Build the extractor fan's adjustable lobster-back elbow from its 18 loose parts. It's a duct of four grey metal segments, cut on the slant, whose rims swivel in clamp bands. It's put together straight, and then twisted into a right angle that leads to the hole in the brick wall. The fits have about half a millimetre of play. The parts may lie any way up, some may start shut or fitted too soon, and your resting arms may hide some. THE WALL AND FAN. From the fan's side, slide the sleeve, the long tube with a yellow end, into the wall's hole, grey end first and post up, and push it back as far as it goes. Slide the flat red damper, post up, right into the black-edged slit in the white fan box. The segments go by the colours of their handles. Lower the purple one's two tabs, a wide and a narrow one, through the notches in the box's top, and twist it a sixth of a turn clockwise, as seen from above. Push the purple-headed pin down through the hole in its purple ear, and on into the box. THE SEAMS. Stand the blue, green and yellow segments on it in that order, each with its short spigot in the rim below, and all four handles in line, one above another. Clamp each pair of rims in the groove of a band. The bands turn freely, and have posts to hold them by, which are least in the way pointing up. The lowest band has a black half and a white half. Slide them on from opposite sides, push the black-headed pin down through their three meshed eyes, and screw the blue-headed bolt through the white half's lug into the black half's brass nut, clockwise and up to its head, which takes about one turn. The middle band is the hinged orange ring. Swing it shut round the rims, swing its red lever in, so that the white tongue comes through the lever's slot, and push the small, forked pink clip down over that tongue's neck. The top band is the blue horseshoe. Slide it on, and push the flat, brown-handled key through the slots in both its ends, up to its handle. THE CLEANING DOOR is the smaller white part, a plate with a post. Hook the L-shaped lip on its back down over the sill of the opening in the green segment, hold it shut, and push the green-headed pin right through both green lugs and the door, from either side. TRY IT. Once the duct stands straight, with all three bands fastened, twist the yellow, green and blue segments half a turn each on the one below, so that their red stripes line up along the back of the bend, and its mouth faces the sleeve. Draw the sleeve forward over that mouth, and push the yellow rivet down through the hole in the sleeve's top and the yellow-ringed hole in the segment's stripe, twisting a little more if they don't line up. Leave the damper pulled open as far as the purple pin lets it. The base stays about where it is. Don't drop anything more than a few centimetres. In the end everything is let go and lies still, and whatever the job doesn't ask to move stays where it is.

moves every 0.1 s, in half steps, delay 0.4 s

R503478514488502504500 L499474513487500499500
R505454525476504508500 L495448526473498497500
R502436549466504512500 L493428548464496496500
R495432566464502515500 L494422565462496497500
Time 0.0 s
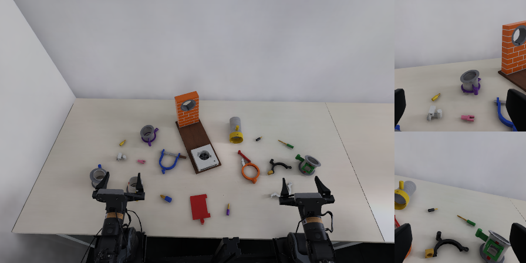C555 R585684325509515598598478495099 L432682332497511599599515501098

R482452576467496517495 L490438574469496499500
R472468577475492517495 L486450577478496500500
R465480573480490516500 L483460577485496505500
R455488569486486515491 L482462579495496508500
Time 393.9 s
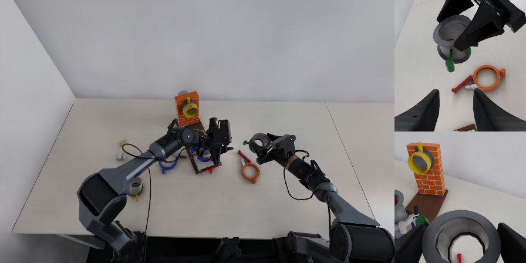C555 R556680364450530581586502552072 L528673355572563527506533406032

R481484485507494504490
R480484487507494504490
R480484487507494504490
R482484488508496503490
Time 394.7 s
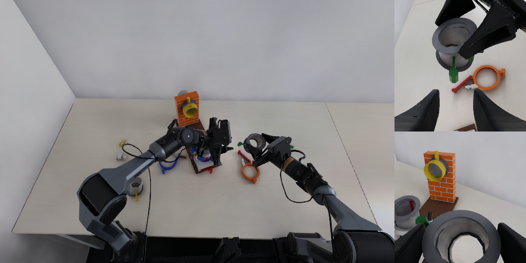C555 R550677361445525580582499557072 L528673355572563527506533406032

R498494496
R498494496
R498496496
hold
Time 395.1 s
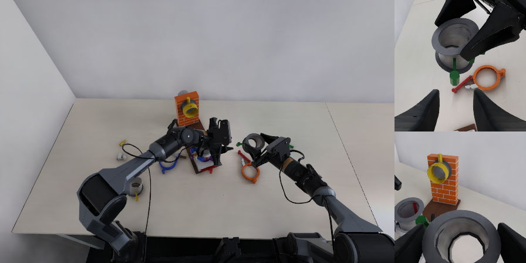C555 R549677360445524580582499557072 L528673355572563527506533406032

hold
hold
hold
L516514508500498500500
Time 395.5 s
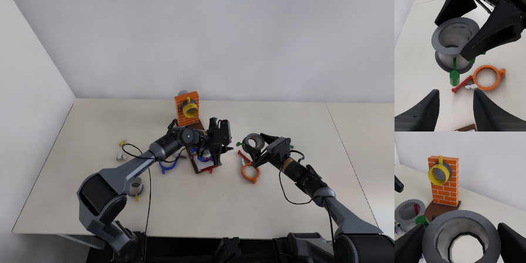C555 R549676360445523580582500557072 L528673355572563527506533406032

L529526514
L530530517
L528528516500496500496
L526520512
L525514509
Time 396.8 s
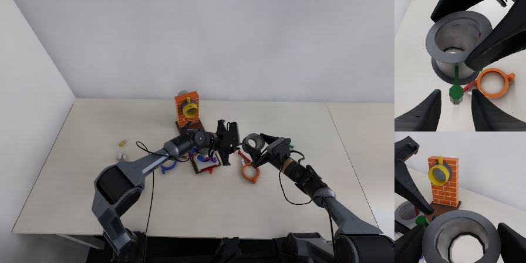C555 R549676360445523580582500557072 L536681359571564529508534406029

hold
hold
L503498499500500500477
L501498498500500500477
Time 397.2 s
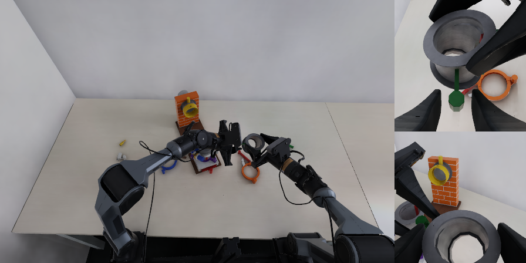C555 R549676360445523580582500557072 L538682360571564529508534406029

L501498498500500500491
L500498500500500500494
L500500500500500500494
L500500500500500500494
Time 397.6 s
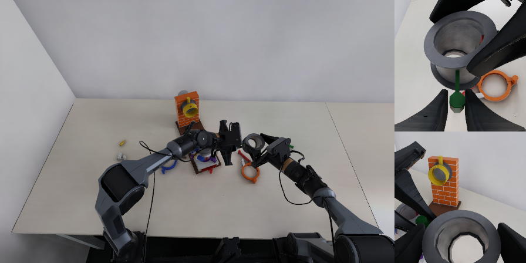C555 R549676360445523580582500557072 L538682360571564529508534406013

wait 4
R500500500500500500516
R500500500500500500516
R500500500500500500511
L500496500
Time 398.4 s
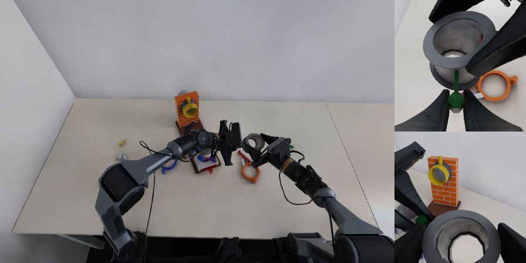C555 R549676360445523580582500557072 L538682360571564529508534406013

L500494500
L500496500
L500496500
L500496500
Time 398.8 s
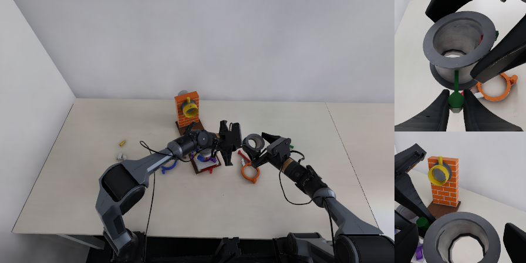C555 R549676360445523580582500557086 L538683360571564529508534406013

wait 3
R515496481 L472500510493494500490
R528492461 L444504521486488500490
R528494461 L442504520486488500490
R501518469494490498500 L429510521482484502490
R480534480493482500500 L423514517477484502490
R469542482493476500500 L415516514475484503490
R458554492493476500500 L407514511473482501490
R451562499494476498500 L406514506472480499490
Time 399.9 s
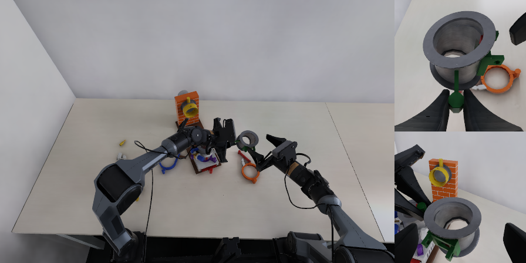C555 R552674355444522580582498558086 L530682363569566530513529405013

R446564503495476497500 L409512501472480499490
R448562502497480498500 L414512497472482499490
R454556501498484499500 L422510492473484497490
R462548499498486499500 L432510487476486496490
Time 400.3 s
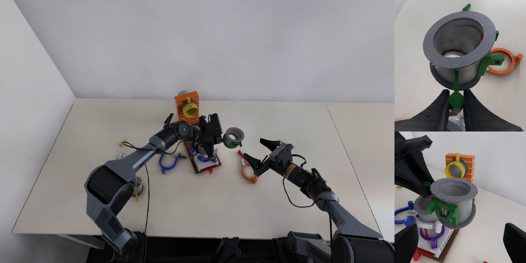C555 R545680353434524571573501568086 L516683366565570529523518404013

R469542499498490499500 L445510486479488496490
R478532498497492501500 L460508488483490496490
R481530497498494499500 L470514490485494497490
R483528496498494499500 L479518491489496498490
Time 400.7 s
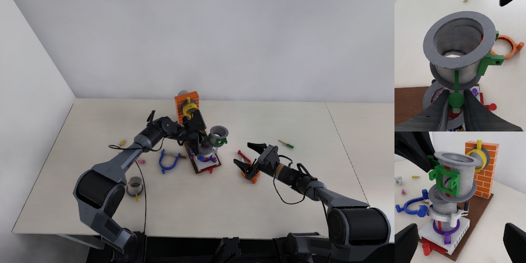C555 R537689354427525563565500576086 L503683367563573527533507406013

R486526496 L482520491489498498490
R489524495496496500500 L485520490491498499490
R489522495 L485518493492498497490
R489524495496496500500 L485518493492498497490
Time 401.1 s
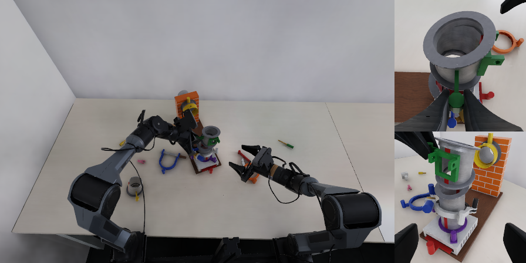C555 R534693354424526560562500578086 L498684367562574526537502407013

R489524495 L485518493494500498490
R493518496 L490516493494500498490
R496512495 L494512491
R498510496 L497510491
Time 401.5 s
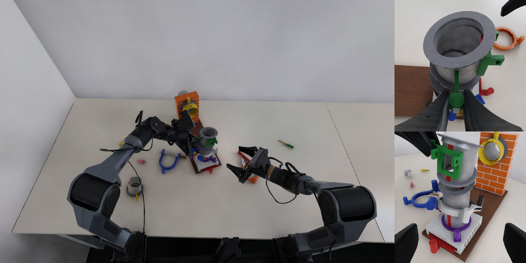C555 R532695353423526558560500580086 L496686367562574525539499408013

R499510497 L497510491
R500510496 L495510492
R500510496 L497510491
R500508496 L497508493
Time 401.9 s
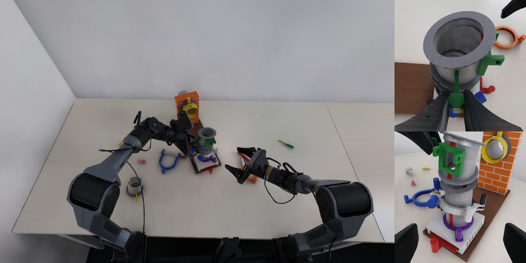C555 R531696353423526558560500580086 L495686367562574525539499408013

R499506497 L499506494
hold
hold
hold
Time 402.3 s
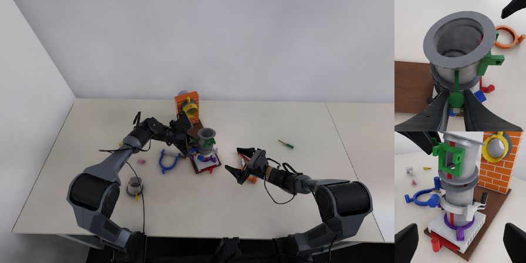C555 R531697353423527557560501580086 L494687367562574525540497408013

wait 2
L499504502
L498510503499502497490
L498510503
L498512503
L501512503
L501512503
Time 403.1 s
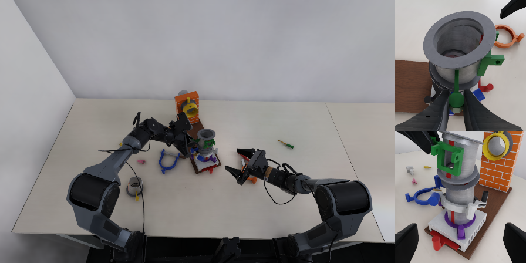C555 R531698353423527557560501580086 L494688366563574524539497408013

L501510503
L499506502
L499506502
L499504502
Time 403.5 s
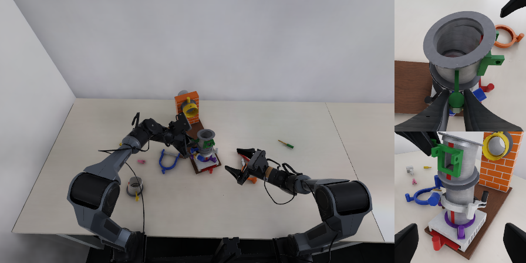C555 R531698353423527557560501580086 L494689367564573524538496408013

L501504503
hold
hold
hold
hold
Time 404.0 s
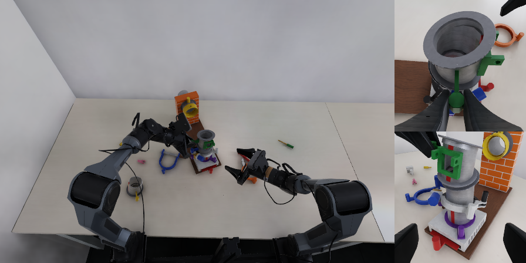C555 R531698353423527557560501580086 L494690367564573523538496408013

L501502503
L502504504501500498490
L502504504
L502504504
L501504506
L500506504504500498490
L498506503505502496490
L496506502508502495490
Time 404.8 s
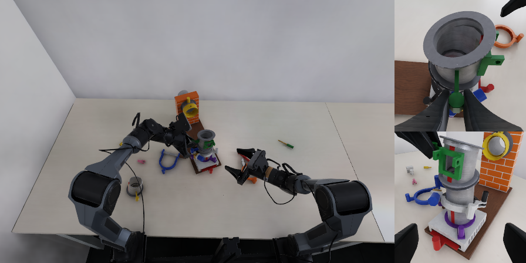C555 R531698353423527557560501580086 L494690367565573523538495408013

L497506501506502494490
L497506501506502494490
L498506499506502494490
L497506501506502494490
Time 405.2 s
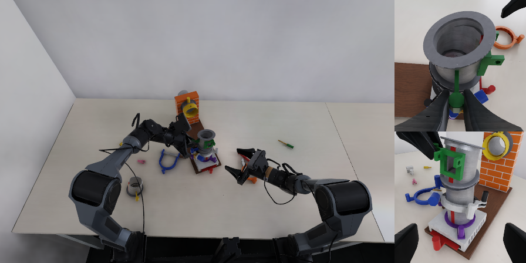C555 R531698353423527557560501580086 L494691367567571524537496407013

L496508500506502494490
L496508500507502493490
L494508501507502493490
L496506502505500496490
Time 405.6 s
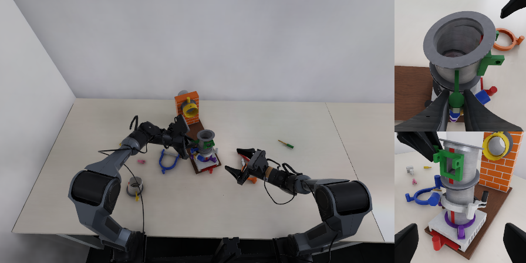C555 R531698353423527557560501580086 L494692367569568525536498407013

L497504501
hold
hold
hold
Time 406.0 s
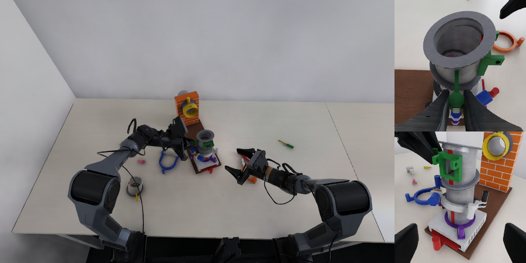C555 R531698353423527557560501580086 L494692368572564526535500406013

hold
hold
L500500500
L502498497
L501498498499498502514
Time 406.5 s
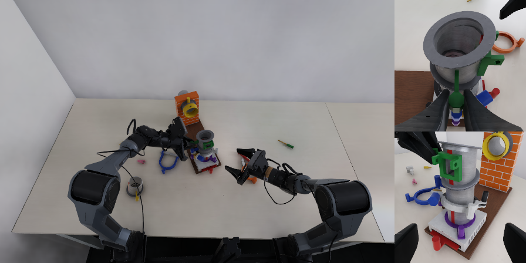C555 R531698353423527557560501580086 L494693368572564527535499406013

L501498498499498502510
L501498498499500502506
L503498495
L503498492
L504496493
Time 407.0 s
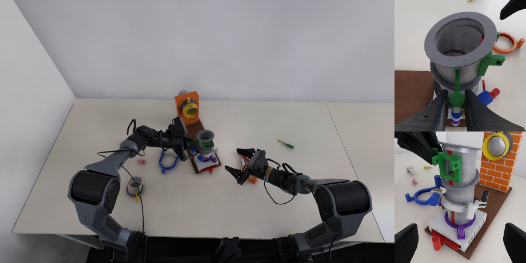C555 R531698353423527557560501580086 L493693368572564528537499407023

L503496495
L503496495
L504494498
L504494498
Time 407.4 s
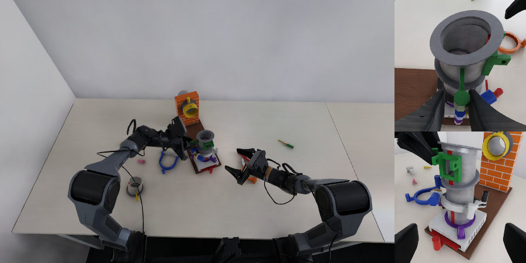C555 R531698353423527557560501580086 L493693368571565528537499407022

L503496499
L502496501
hold
hold
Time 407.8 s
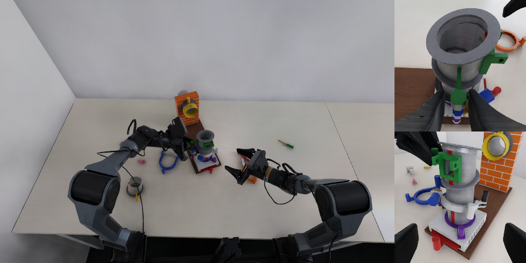C555 R531698353423527557560501580086 L493693368571565527536499407022

hold
hold
R513510525498508492500
R525520550496518483500
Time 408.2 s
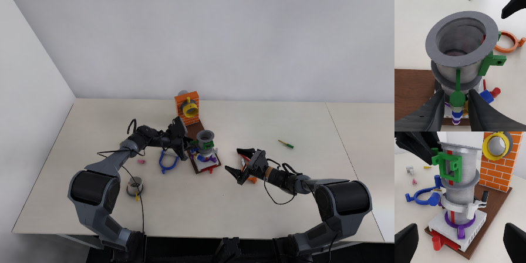C555 R531698353423527557560501580086 L494693368571565527536499407022

R539528573496526476491
R547528583496532473491
R537520564497524479495
R540520559493526478494
R545522563491528477494
R555528566485534476491
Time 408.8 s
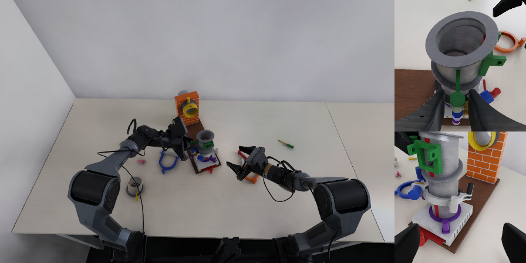C555 R536702362434537566570496572079 L494693368571565527536499407022

R559530564483536475493
R559530552479534477491
R557530544476534478494
R554532530474532478493
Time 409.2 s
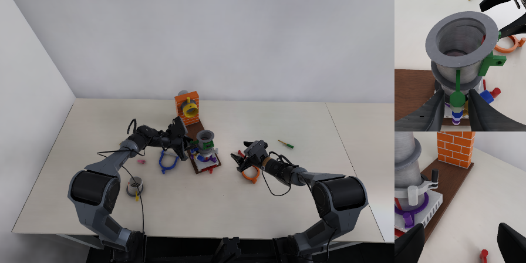C555 R543707371451549572579491560069 L494693368571565527536499407022

R553534518471530479495
R551536502468526479494
R551538490468524479500
R548536481465524480495
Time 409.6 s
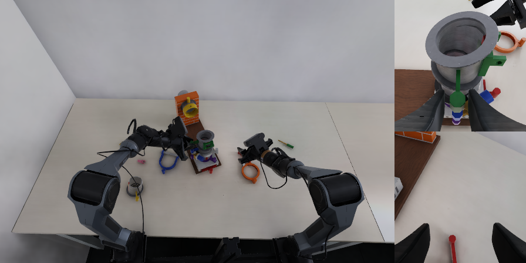C555 R551712377469562572587488548061 L494693368571565527536499407022

R545534474464524482500
R538528470462524485493
R533522467463524488494
R519516463462522489492
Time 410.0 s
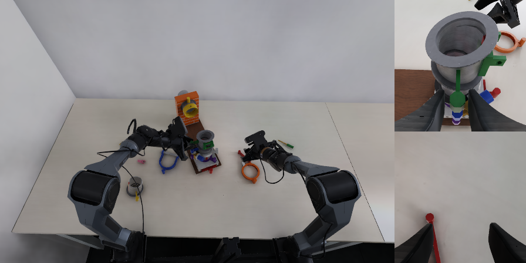C555 R560720375488579560591484538053 L494693368571565527536499407022

R511510462459522493494
R499504457458520494491
R491500451458518499493
R480496449458514502490
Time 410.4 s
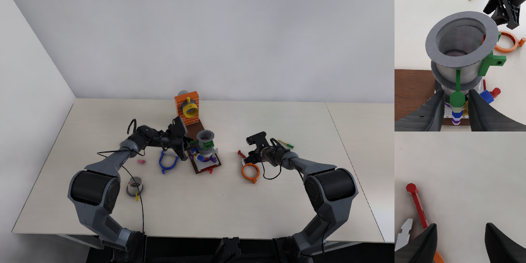C555 R564724369501590543594485529044 L494693368571565527536499407022

R474492455462510504493
R475490462469508504500
R485490476482504502500
R489490481484504502494
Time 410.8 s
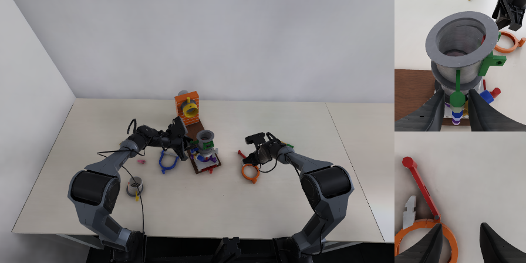C555 R563725363504597524597490523034 L494693368571565527536499407022

R488490485486502503494
R487488487486502503500
R486488484487500501500
R488488485489500502500
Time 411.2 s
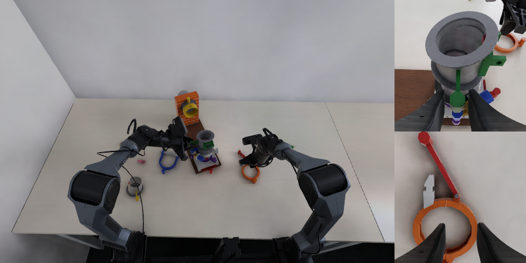C555 R559724358502599510598496521027 L494693368571565527536499407022

R488490485489500502500
R490490486489502502500
R494490491493500500500
R498492496
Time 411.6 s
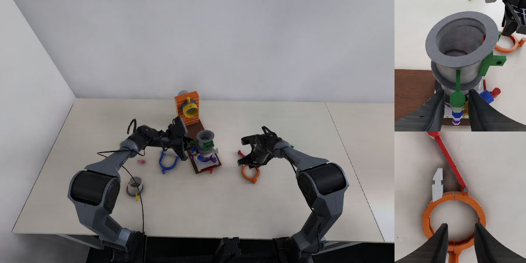C555 R557723355500600504598499520026 L494693368571565527536499407022

R500492500
R500492500
R500492500
R500492500
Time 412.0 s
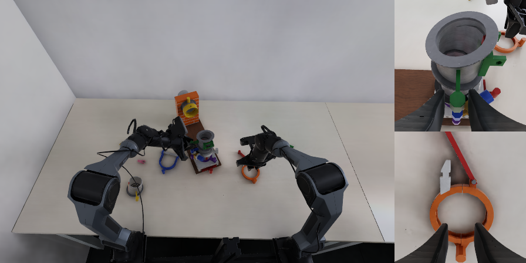C555 R556723354500600501598500520026 L494693368571565527536499407022

R502494501
R502496501
hold
hold
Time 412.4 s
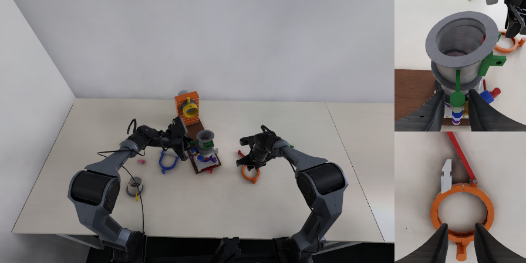C555 R556722354500600500598500520026 L494693368571565527536499407022

hold
R502516501
R503530502
R503536502500502500500
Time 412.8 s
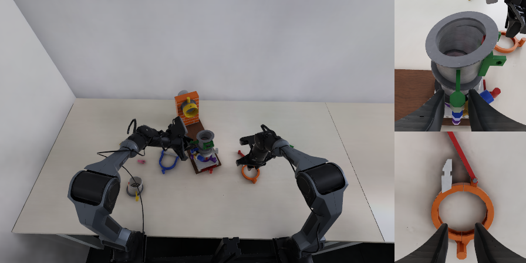C555 R556722354500600500598500520026 L494693368571565527536499407022

R504538500500502500505
R504534498500502500505
R505532496
R505524496
R505524496
R504524498
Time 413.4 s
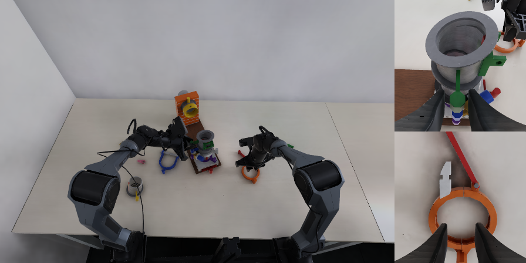C555 R556727354500600500598500520029 L494693368571565527536499407022

R505526496
R505522496
R505516496498502499507
R503512495498502499507
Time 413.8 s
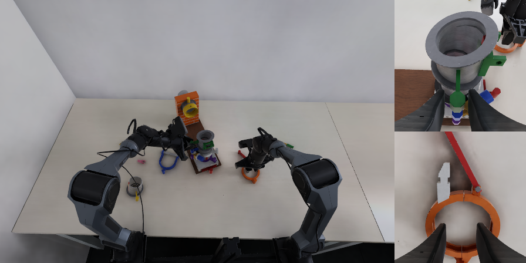C555 R556729355500600500598500520030 L494693368571565527536499407022

R503508495
R505506496
R504506498
R504506498
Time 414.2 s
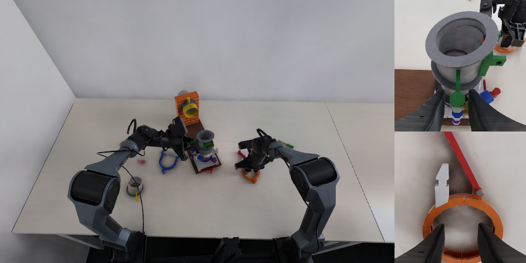C555 R556731354500600499598500520036 L494693368571565527536499407022

R504506498500500500507
R504504498500500500507
hold
hold
hold
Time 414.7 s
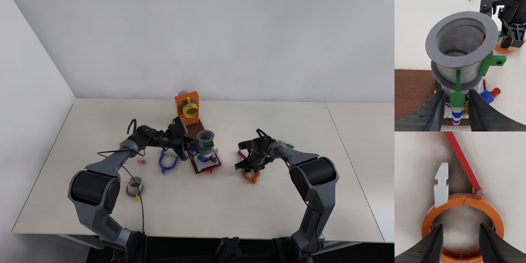C555 R556732354500600499598500520040 L494693368571565527536499407022

hold
R500500500500500500510
R500500500500500500510
R500500500500500500505
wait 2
